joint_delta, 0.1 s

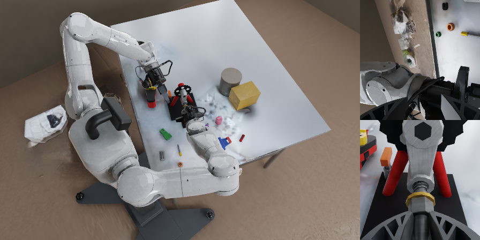R joints 4 -58 -39 -103 84 -5 -6, 434 89 110, 35 78 -51, 92 -38 5, 14. L joints -59 -45 86 -108 48 -37 54, 333 114 266, -10 -86 -50, 29 45 -84, 42. Camera -6 -449 1199, 30 41 -86, 81 -59 0

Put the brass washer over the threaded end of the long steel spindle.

R500499501502501501502486 L500500500500500500500501
